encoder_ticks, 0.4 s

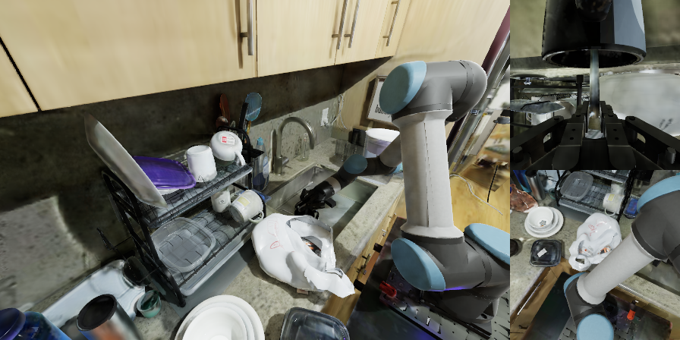R joints -225 -57 118 -91 -29 28, 510 -18 214, 33 91 -25, -94 34 1, 13. Camera 207 602 800, 57 -64 -51, -75 -66 -3
-513,1399,3386,1007,1718,2366,13

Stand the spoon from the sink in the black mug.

-515,1417,3387,990,1717,2364,0
